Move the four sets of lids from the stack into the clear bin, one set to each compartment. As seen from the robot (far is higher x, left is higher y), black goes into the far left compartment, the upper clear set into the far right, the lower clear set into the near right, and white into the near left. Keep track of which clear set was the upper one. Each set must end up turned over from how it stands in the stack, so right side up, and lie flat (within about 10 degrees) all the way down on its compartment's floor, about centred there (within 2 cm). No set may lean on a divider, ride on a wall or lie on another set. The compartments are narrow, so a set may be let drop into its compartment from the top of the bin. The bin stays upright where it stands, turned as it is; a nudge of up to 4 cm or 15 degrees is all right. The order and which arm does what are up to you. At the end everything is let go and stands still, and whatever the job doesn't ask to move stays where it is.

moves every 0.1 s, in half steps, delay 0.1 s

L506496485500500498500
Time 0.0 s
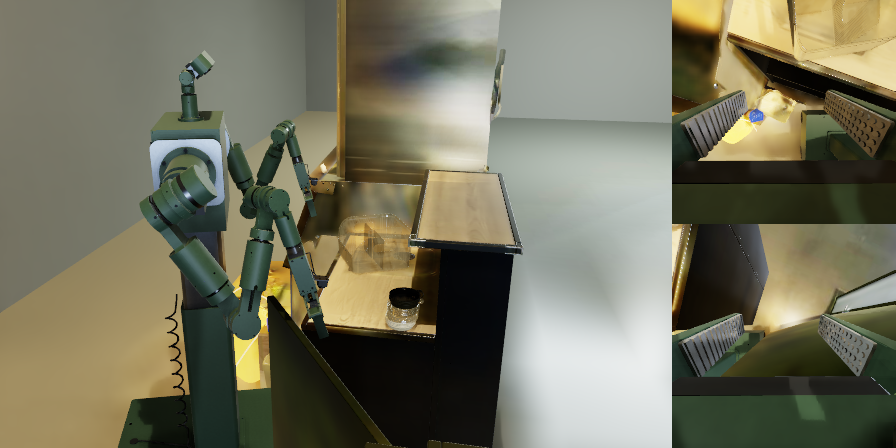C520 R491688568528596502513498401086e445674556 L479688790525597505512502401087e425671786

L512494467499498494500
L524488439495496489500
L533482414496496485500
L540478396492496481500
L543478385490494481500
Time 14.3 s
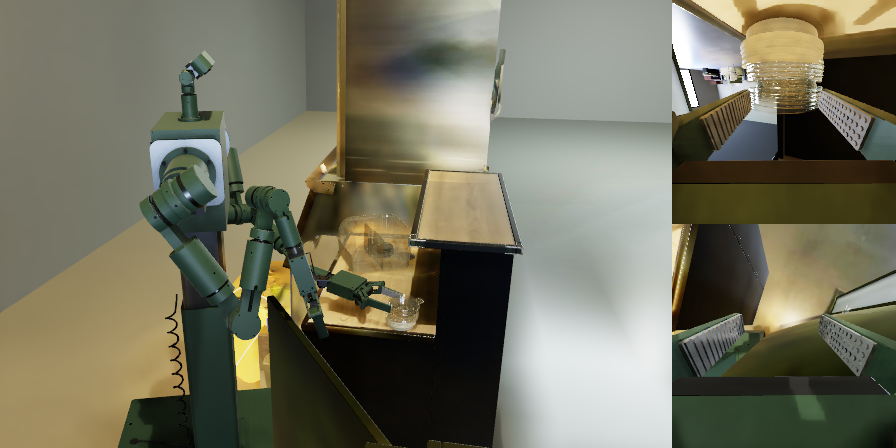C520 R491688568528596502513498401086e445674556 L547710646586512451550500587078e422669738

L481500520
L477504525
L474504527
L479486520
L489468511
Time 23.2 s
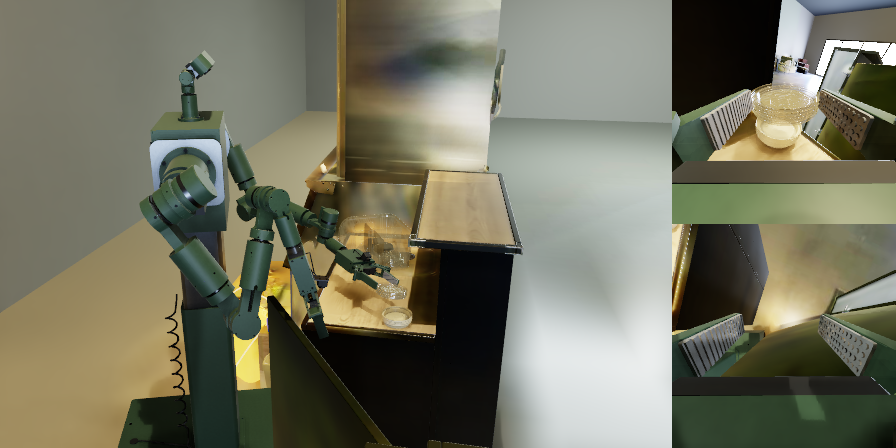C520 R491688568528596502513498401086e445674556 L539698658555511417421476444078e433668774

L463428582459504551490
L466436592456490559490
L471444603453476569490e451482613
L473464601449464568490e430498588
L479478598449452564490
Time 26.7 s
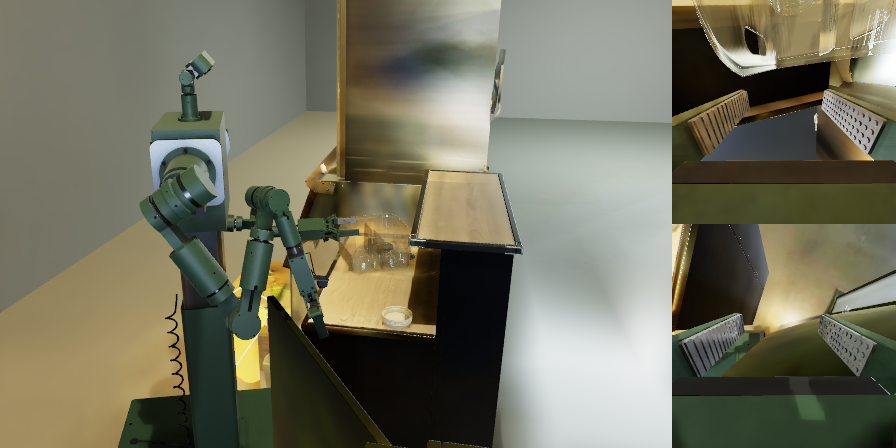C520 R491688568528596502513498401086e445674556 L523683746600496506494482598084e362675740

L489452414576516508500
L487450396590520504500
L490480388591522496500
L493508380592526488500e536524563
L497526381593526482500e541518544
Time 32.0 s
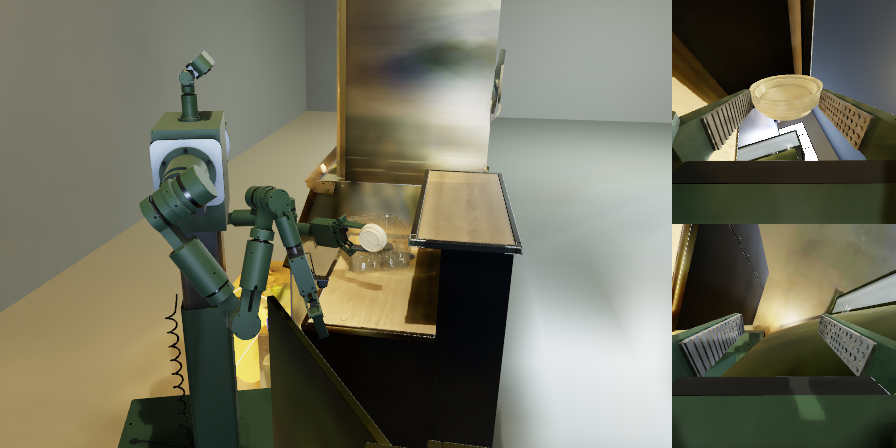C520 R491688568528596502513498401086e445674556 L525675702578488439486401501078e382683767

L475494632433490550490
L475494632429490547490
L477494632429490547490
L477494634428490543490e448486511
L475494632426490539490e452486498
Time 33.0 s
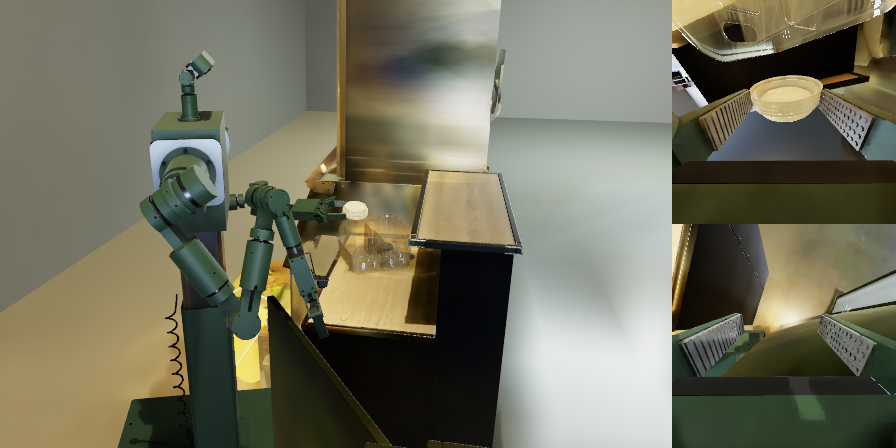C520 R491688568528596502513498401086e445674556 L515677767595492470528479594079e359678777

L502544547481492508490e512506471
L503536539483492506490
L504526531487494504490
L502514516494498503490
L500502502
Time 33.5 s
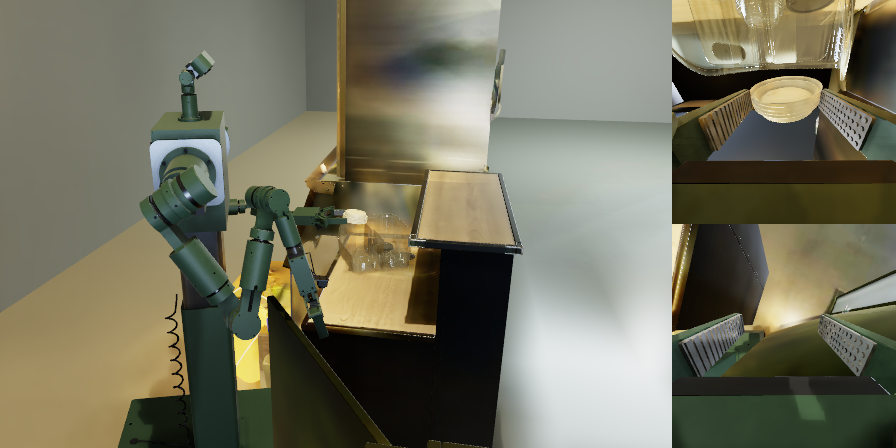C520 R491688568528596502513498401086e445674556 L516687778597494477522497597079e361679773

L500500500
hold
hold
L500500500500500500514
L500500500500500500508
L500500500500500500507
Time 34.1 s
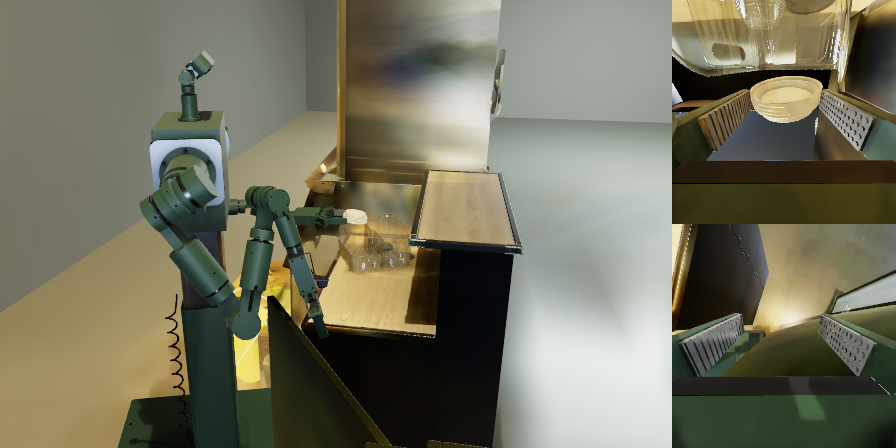C520 R491688568528596502513498401086e445674556 L516687778597494477522497597082e361679773

hold
hold
hold
hold
L490492501
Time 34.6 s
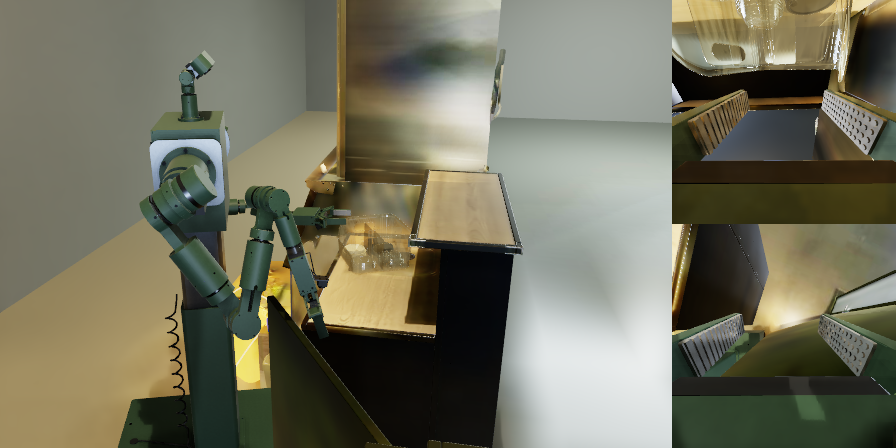C520 R491688568528596502513498401086e445674556 L516687778597494477522497597084e360679773

L478484501
L458476501
L443466501
L439464502
L439464502
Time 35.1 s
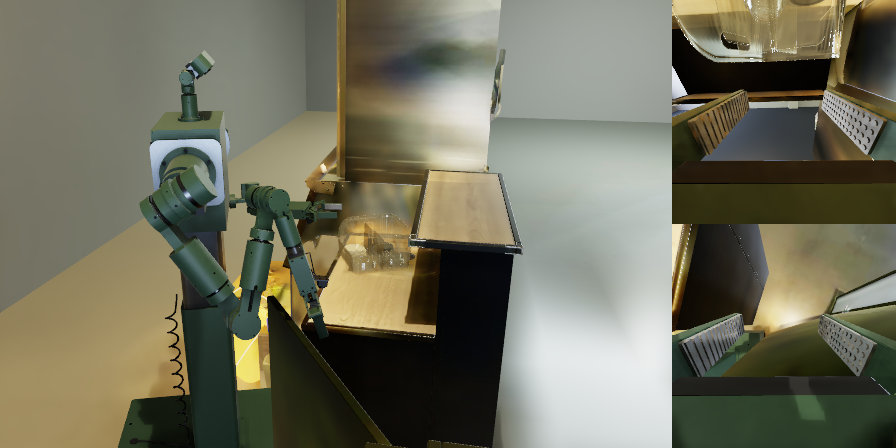C520 R491688568528596502513498401086e445674556 L505679778597494477522497597084e351675773

L455476502
L469486502e476486483
L486492500e490494485
hold
hold
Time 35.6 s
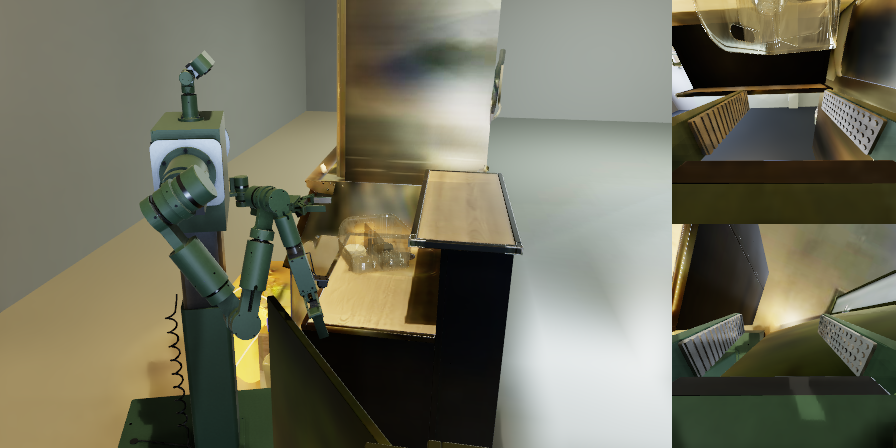C520 R491688568528596502513498401086e445674556 L497674778597494477522497597084e342671770

hold
hold
hold
hold
hold
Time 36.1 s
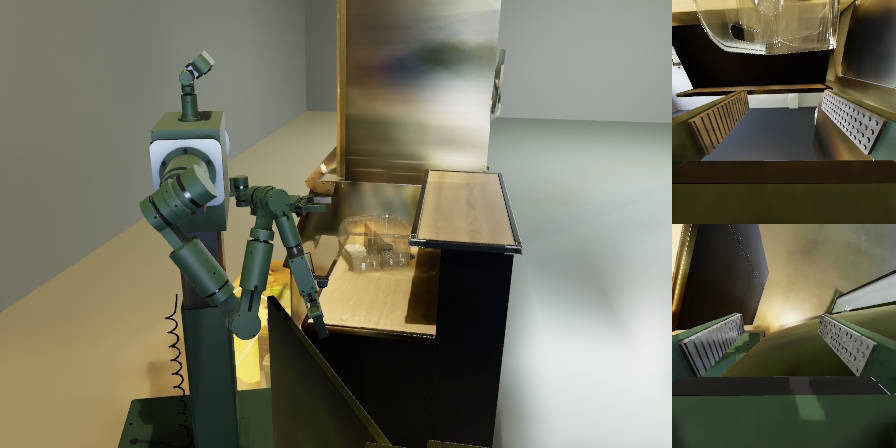C520 R491688568528596502513498401086e445674556 L497674778597494477522497597084e342671770

hold
hold
hold
hold
hold
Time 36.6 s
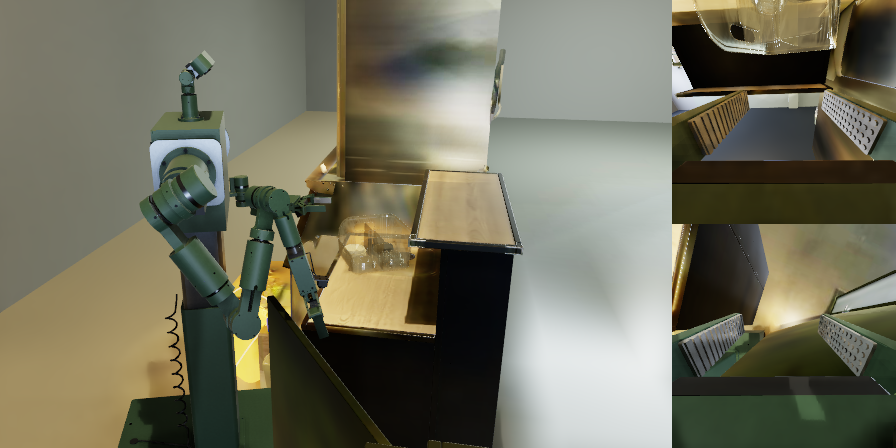C520 R491688568528596502513498401086e445674556 L497674778597494477522497597084e342671770

hold
hold
hold
hold
hold
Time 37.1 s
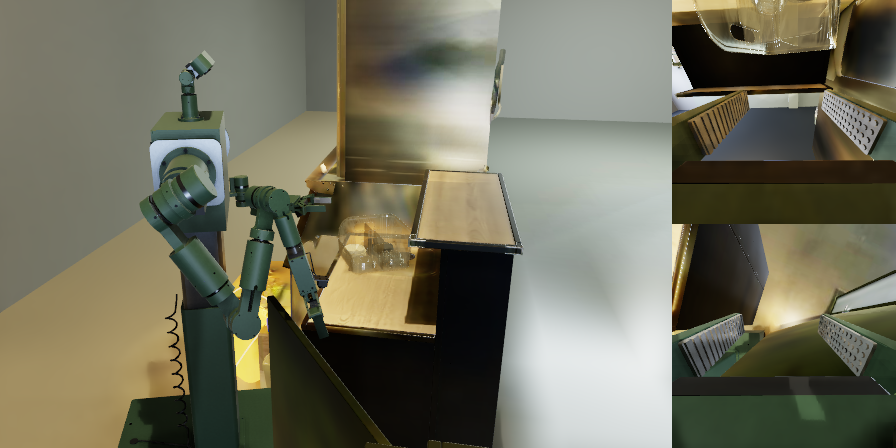C520 R491688568528596502513498401086e445674556 L497674778597494477522497597084e342671770

done
